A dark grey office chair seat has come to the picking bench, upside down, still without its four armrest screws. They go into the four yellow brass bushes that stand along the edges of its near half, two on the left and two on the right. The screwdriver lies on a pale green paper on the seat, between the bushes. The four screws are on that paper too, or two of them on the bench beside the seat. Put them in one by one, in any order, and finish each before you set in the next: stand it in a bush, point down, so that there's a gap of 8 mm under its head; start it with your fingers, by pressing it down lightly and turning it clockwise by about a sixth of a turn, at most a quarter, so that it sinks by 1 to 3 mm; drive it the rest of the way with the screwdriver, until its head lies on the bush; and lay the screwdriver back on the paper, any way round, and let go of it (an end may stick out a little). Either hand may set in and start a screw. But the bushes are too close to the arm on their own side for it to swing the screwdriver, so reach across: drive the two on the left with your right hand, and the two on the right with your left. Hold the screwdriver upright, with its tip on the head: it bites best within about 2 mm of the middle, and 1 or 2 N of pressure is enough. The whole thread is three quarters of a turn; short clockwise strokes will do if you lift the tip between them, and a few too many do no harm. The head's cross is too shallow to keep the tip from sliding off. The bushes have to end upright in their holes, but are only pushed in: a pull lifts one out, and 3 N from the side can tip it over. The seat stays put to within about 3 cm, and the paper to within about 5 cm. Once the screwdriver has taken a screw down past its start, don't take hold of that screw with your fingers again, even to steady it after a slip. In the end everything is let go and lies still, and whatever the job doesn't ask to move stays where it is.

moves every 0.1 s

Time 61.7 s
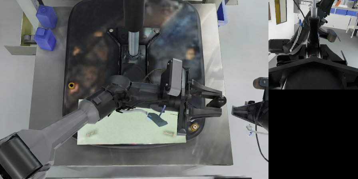C573 R579701303505587549401499511023 L548666295599495488513514598025

L499496501
L499498501
hold
hold
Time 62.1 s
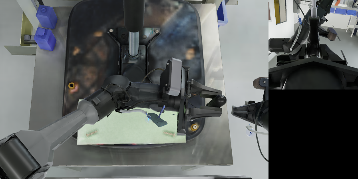C573 R579701303505587549401499511023 L547666295599495488512513598025

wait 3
L502504498
L504507497
L504509496
L504509496
L505511495
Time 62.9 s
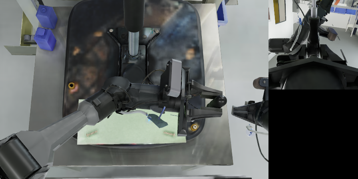C573 R579701303505587549401499511023 L548666295599494489512513598025

L506512495
L506514494
L506515494
L505514496
